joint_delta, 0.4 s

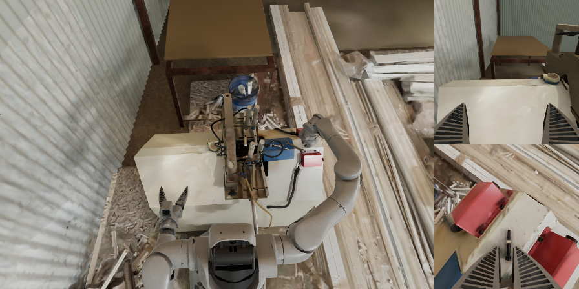R joints 50 -56 -125 -66 168 -22 -55, 619 -485 19, 21 -19 -96, -79 -61 -6, 20. L joints 128 -4 -8 -164 -5 18 -7, 338 254 120, 93 -2 -37, -1 -100 1, 117. Camera -101 31 1326, 49 0 -87, -3 -100 -2

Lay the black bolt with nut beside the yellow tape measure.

R477495533505486497489493
